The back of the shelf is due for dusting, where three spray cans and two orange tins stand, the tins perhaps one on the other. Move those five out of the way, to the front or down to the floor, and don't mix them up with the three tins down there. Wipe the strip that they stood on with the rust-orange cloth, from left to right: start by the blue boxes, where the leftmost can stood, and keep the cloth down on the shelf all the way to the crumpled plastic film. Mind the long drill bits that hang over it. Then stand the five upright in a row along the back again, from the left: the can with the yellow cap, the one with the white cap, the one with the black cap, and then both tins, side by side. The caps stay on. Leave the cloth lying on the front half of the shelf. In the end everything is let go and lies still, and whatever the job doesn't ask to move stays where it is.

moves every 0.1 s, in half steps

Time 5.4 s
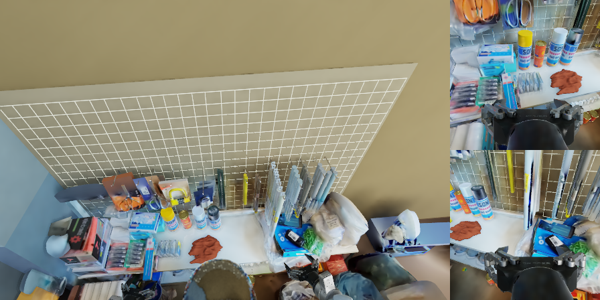C545 R569771347472556578594498535104e571736201 L405778332516561578598500480104e430738191

L510500522500498500461
L521500544500494500461
L534496565501494498470e461530535
L539494572501494498489e389488524
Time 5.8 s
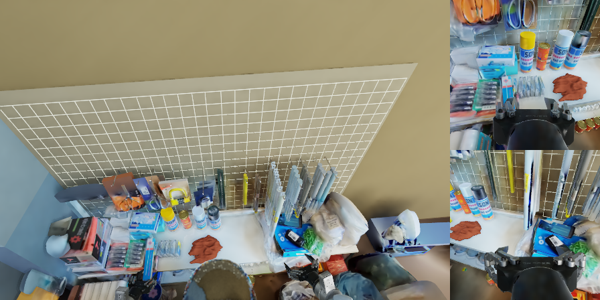C545 R569771347472556578594498535104e571736201 L408778341511561578599499486066e424741196

L537498559
L539506550496498502500
L535504561497494500500e362472562
L544502563499498502500
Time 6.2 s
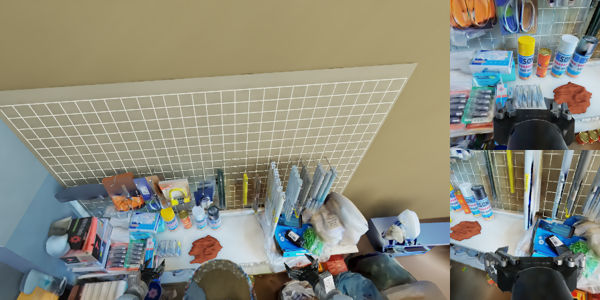C545 R569771347472556578594498535104e571736201 L414778353508562578600499491065e398736204

L528500542
L527500543500498500500e443506565
L528502557497492500500e433510590
L538498570500494500500
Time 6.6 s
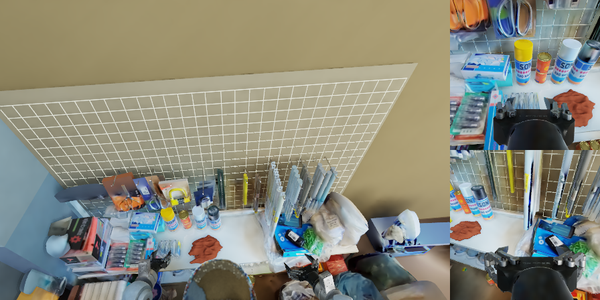C545 R569771347472556578594498535104e571736201 L419778363504563578600499495065e386738219

L527498546
L525500545500498500500e475514570
L526502556499494502500e472518593
L532496571502494501500
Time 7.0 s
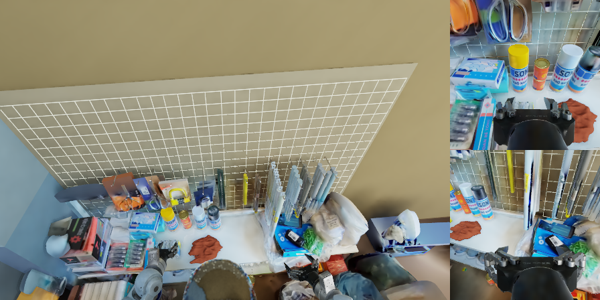C545 R569771347472556578594498535104e571736201 L424779373501563578600499499065e382744236

L524498546
L525500545500496500500e496516570
L528502557499494502500e500518591
L530496567500494500500
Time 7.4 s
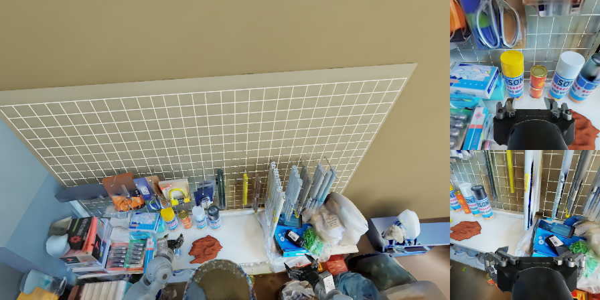C545 R569771347472556578594498535104e571736201 L429779384498563578600500503065e383748251

L524498546
L519498537500496500500e499502557
L516500534e494494557
L515498536502498501500
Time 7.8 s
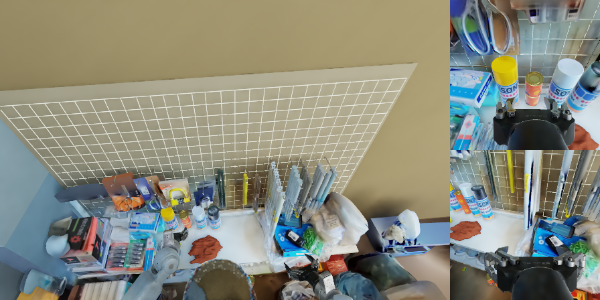C545 R569771347472556578594498535104e571736201 L433778391496563577600499506065e385751262

L513500529500496500500
L513502522e491488542
L512500517e477474540
L500498516
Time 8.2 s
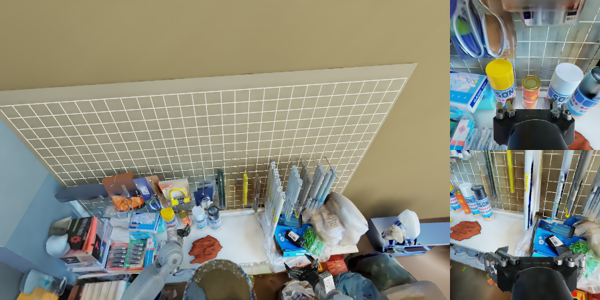C545 R569771347472556578594498535104e571736201 L435779395495563577600499507065e384749269

L505500512500498500500
L504500511e486480530
L508500512e476470535
L498496514
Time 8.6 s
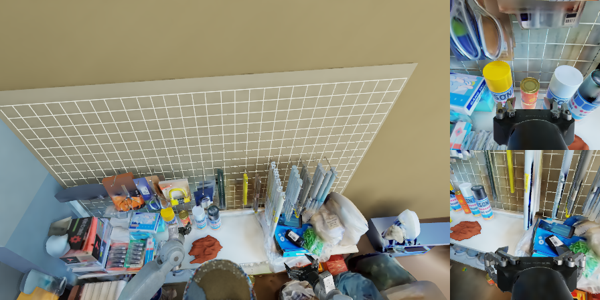C545 R569771347472556578594498535104e571736201 L436778397495563577600498508065e382746274

L502500507
Le489484517
Le489484517
L496498502
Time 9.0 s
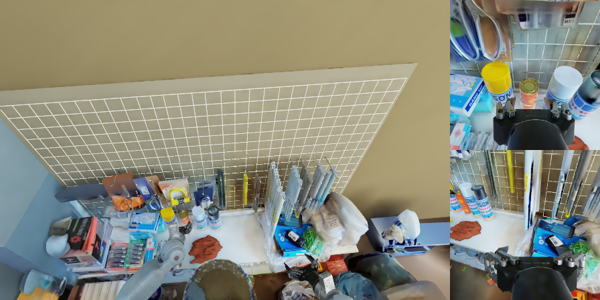C545 R569771347472556578594498535104e571736201 L436779398495563577600499508065e380744276

hold
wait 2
L496520523499498502500
L494534542
L498538543
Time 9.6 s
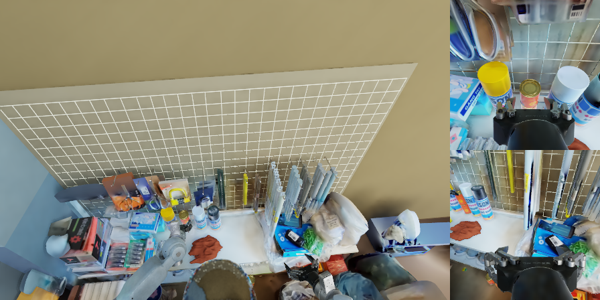C545 R569771347472556578594498535104e571736201 L435783403494564577600499509065e382745279

L496528536e494482532
L500522531e490478534
L495514527
L497514519
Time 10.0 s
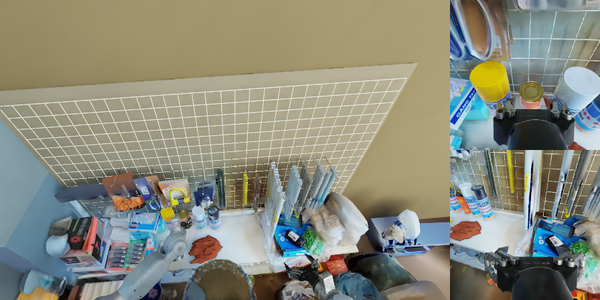C545 R569771347472556578594498535104e571736201 L434787409493564577600500509065e381742284

L503510513
L504508511e493484518
L505506512e491480521
L497504513
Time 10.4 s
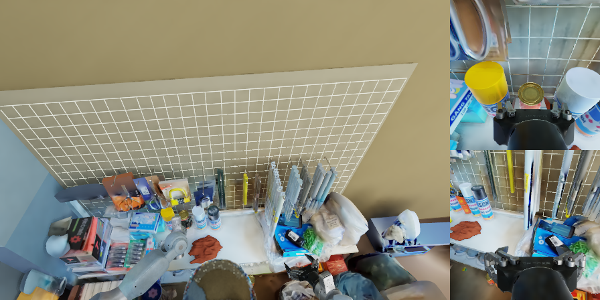C545 R569771347472556578594498535104e571736201 L435788411493564577600499509065e381741286

L499506510
L499506510
L504504511
L505502507e495490512
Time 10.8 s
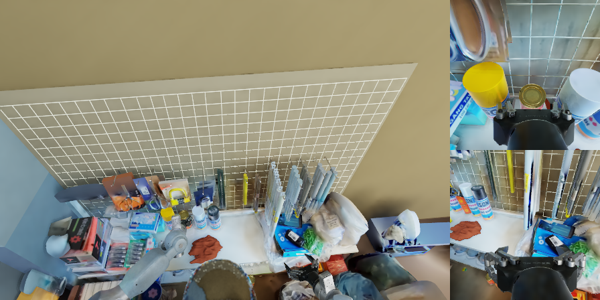C545 R569771347472556578594498535104e571736201 L434789413493564577600499509065e381740287

L506500502e495490509
hold
hold
hold
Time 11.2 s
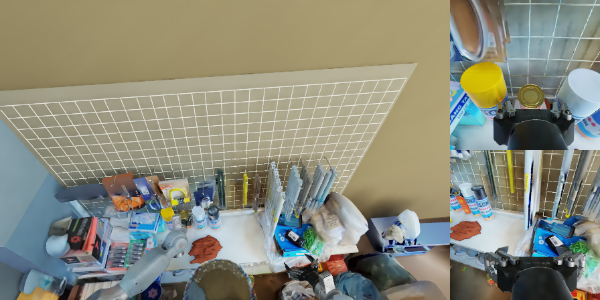C545 R569771347472556578594498535104e571736201 L435789413494564577600499509065e380739288

L500500500502500501460
L500500500502500501460
L500502500500500500460
L500502500500500500460
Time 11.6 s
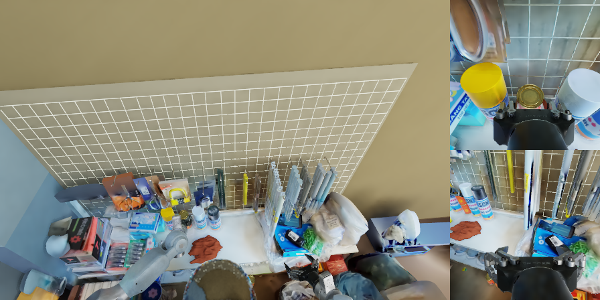C545 R569771347472556578594498535104e571736201 L435789413493563577600500509055e380739288

L500502500500500500460
L502488488
L504474477500504500490
L510472454500512500490
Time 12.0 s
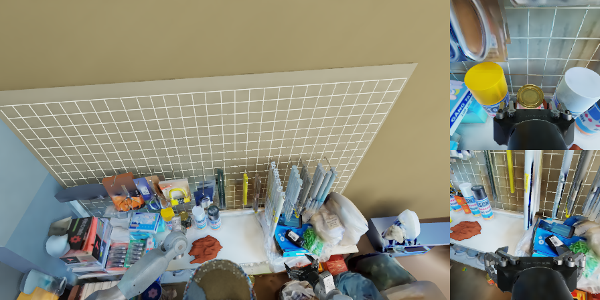C545 R569771347472556578594498535104e571736201 L435788410494564577600500508055e379738287

L514478439502516501490
L514490449502512501490
L538496464500514500490
L560500469500518500490e493490502
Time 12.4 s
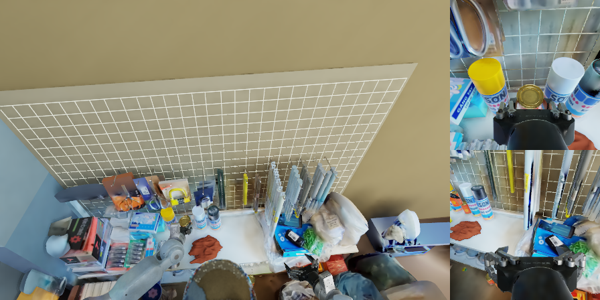C545 R569771347472556578594498535104e571736201 L440786400502564577600501497055e374734281

L572502466502522501490e495492506
L572502476502520501490
L574504486502518501490
L580504491502518501490
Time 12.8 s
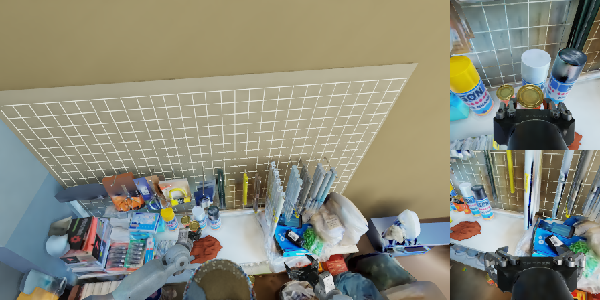C545 R569771347472556578594498535104e571736201 L454787396511564576599502484055e375735283

L555502494500512500490
L552502494500512500490
L563504493502514501490e514502530
L581506490500518500490e519504537
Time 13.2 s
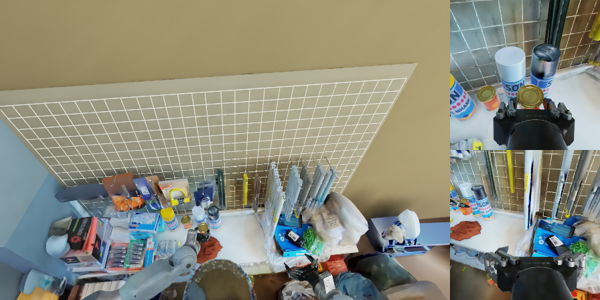C545 R569771347472556578594498535104e571736201 L466789393518564574597503474055e378737288

L552500497502512501490
L551502495502512501490
L563508493502514501490
L580510489500518500490e525502539
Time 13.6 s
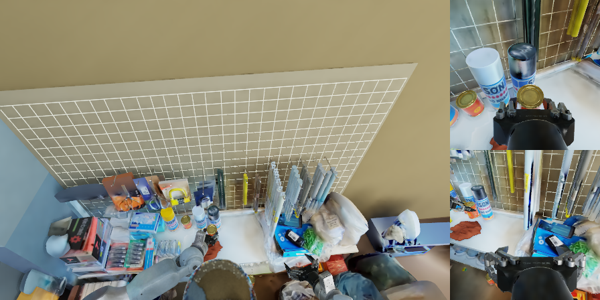C545 R569771347472556578594498535104e571736201 L477791392524565572594504465055e382738292

L552504494500512500490e512490536
L548504498502512501490
L564510496502514501490
L579516490500518500490
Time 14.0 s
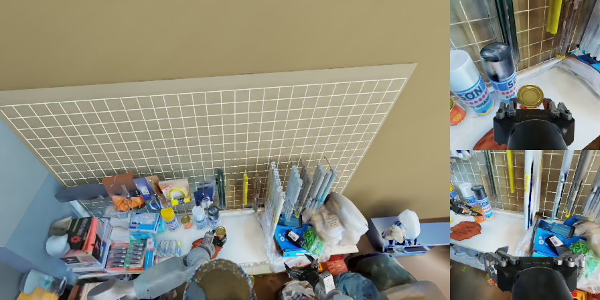C545 R569771347472556578594498535104e571736201 L489794390531565570590504456055e385738299

L552510494500512500490
L547510497502510501490e519492534
L562514494502514501490e525492542
L577516492502518501490
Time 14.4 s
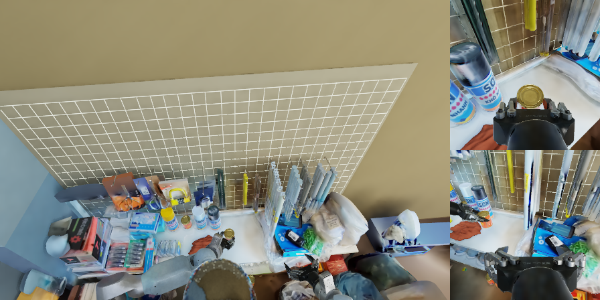C545 R569771347472556578594498535104e571736201 L500797388537565566585505448055e390739305

L549510497502512501490
L548510496502512501490
L559514495502514501490e530494536
L574516489500518500490e538494542
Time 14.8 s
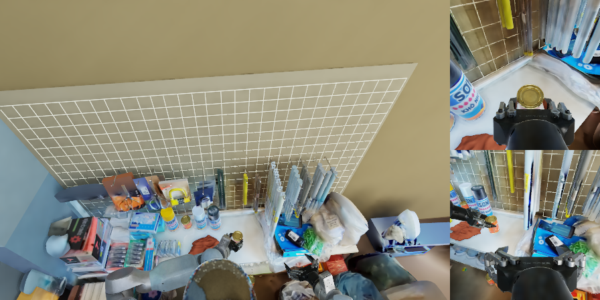C545 R569771347472556578594498535104e571736201 L511801386543566562580506440055e396739310

L568516494502516501490
L557514498502514501490
L551512495500512500490
L528504500
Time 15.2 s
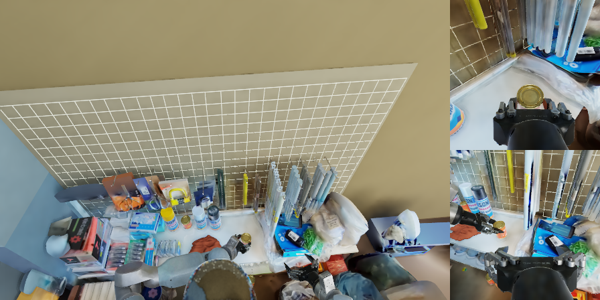C545 R569771347472556578594498535104e571736201 L522804385547566558574506433055e402739315

L522510502502504501490e515484526
L522514502e515482528
L519512505502504501490
L516510503
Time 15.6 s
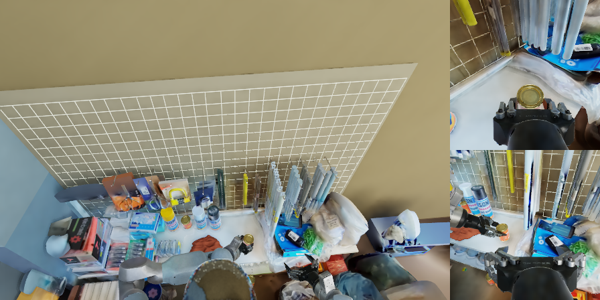C545 R569771347472556578594498535104e571736201 L525807385548566557573507432055e404737318

L513508503
L513506503
L510508501501502498490e507492511
L507508501e505490512
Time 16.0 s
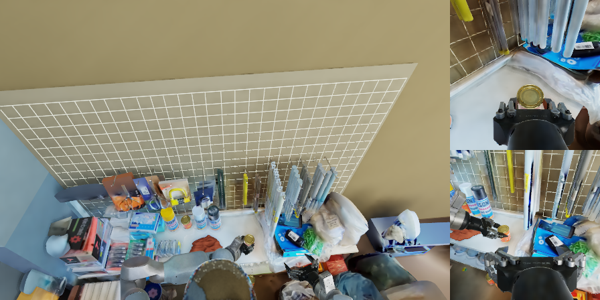C545 R569771347472556578594498535104e571736201 L526810385548566557572507431055e406737319

L507506504
L507504504
L504504501
L503504500
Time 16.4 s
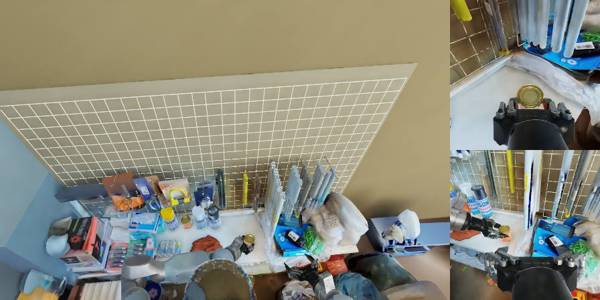C545 R569771347472556578594498535104e571736201 L526810386549565558572507431055e406737320

L503504497
L503504497
L503504497
L501504498
L500504497
L500504497
L500504497
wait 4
L500502497499502502522
L500502497499502502522
L500502500500500500520
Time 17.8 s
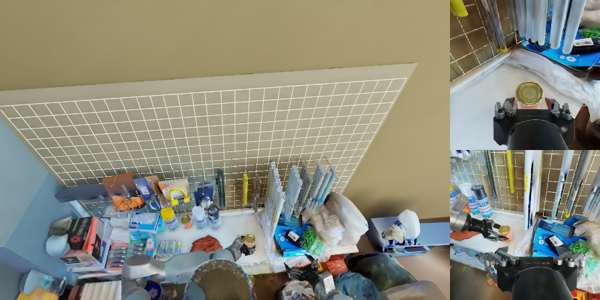C545 R569771347472556578594498535104e571736201 L526811385549566557572507430072e406737320

L503492505501500498507
L502492504
L502492504
L502494504
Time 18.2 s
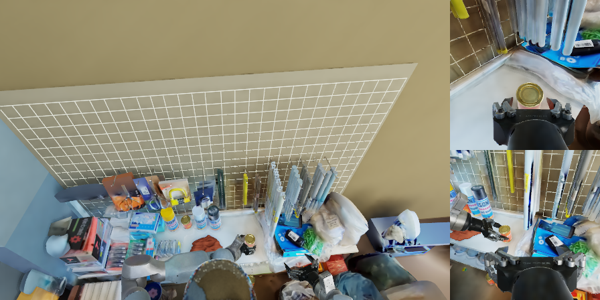C545 R569771347472556578594498535104e571736201 L527811386549566557572507430076e406736320

hold
L491486489
L480474478
L467462465
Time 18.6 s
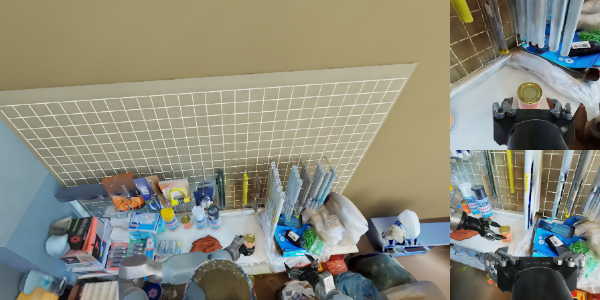C545 R569771347472556578594498535104e571736201 L524808383549566557572507430076e403735319

L462454455
L449458465501494498500
L437466482500490497500
L439476488498488499500
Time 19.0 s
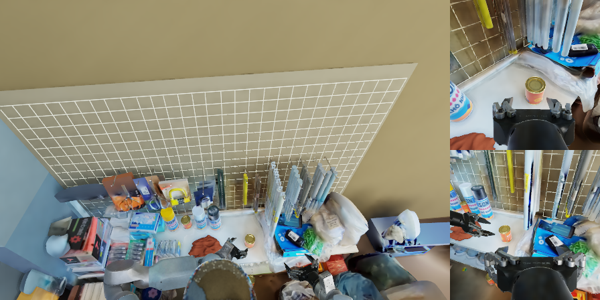C545 R569771347472556578594498535104e571736201 L513800378546566559575507434076e393732314

L436486504500486497500
L436494511500484497500
L426502519498482499500
L431498518500482497500
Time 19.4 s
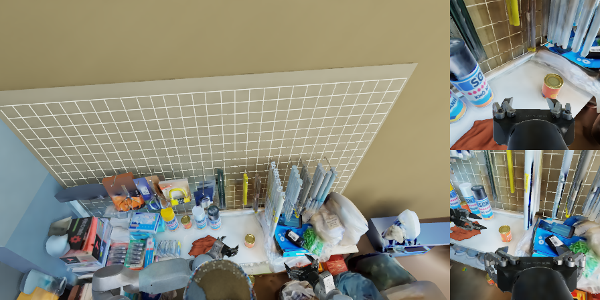C545 R569771347472556578594498535104e571736201 L501798380541565564581506442076e386730309

L426498519501480498500
L428500518500480500500
L429500519498482499500
L428498521500482497500e474502460
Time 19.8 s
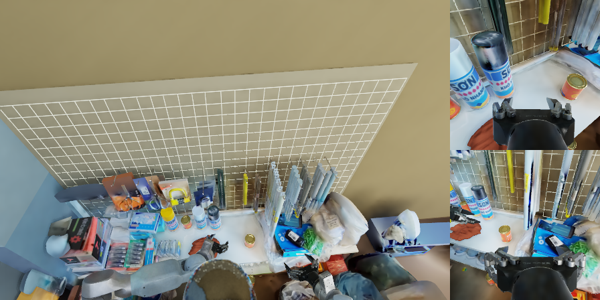C545 R569771347472556578594498535104e571736201 L485798385532564569589505454076e380728303

L427500522500480497500e476506457
L429502516498480499500
L426500519500480500500
L426498519501482498500
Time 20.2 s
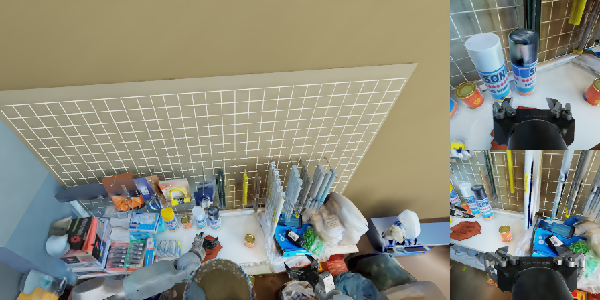C545 R569771347472556578594498535104e571736201 L471797389523564573594504467076e376728297

L426500519500482497500
L425502521498482499500
L427500522500480500500e487502468
L422500521500480500500e488506467
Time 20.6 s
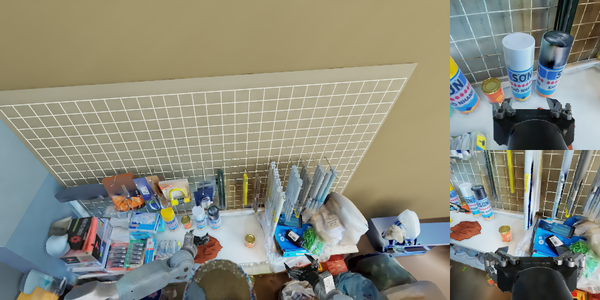C545 R569771347472556578594498535104e571736201 L457796394515563576598502479076e372726292

L425504518500482497500
L428502518500482497500
L453502513500488500500
L463502510500490500500
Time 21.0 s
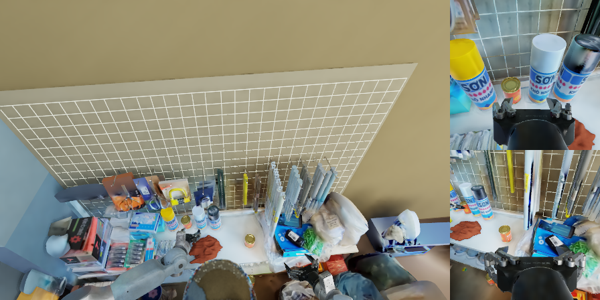C545 R569771347472556578594498535104e571736201 L446796397508563577599501489076e370725288

L461502509500490500500
L460502508499490502500
L466502506500492500500
L474502507
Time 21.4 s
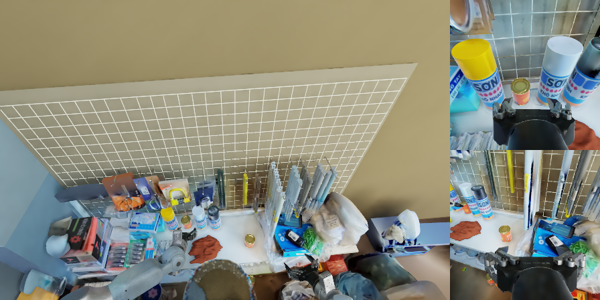C545 R569771347472556578594498535104e571736201 L441796399504563577600501494076e370725288

L476504504500496500500
L482502503497494500500e501508490
L483502502e502508491
L489502501
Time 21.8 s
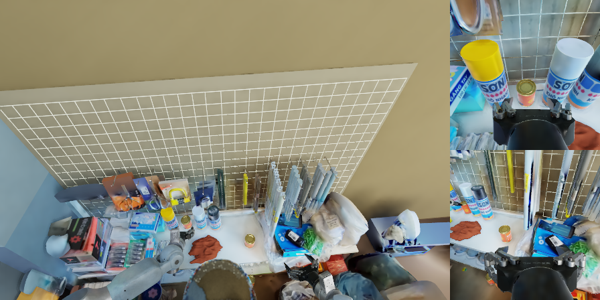C545 R569771347472556578594498535104e571736201 L437795400502564577600501497076e369725286

L487504500500498500500
L483504502500496500500
L489504501
L493504499
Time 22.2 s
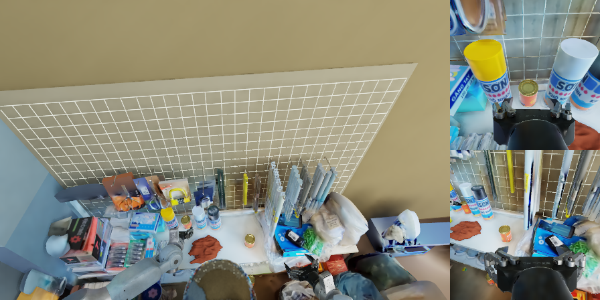C545 R569771347472556578594498535104e571736201 L436796400501563577600500498076e369725286

L494504498
L494504498
L496502499
hold
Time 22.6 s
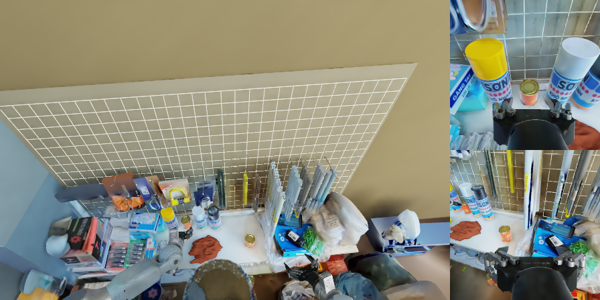C545 R569771347472556578594498535104e571736201 L435796400501564577600500498076e370725286

hold
hold
L500520521500490500489
L500534537501484498489
L510538537500486497492
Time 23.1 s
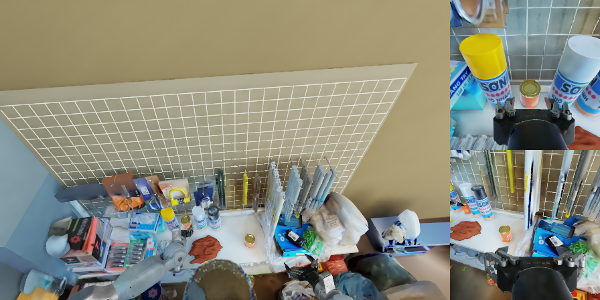C545 R569771347472556578594498535104e571736201 L435800405496563577600500505067e373729289

L499530533498490499500
L501520530
L498512527
L501508524
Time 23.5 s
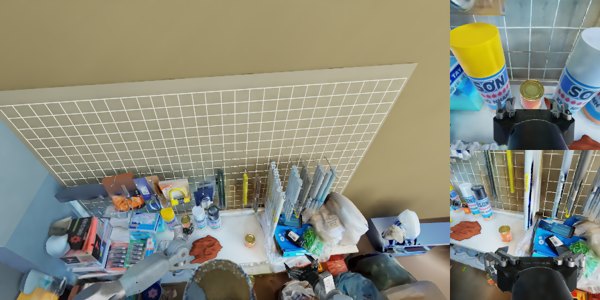C545 R569771347472556578594498535104e571736201 L434805409493564577600500509066e377733292

L503504518e512514505
L504502514e512514502
L505506509
L505508509
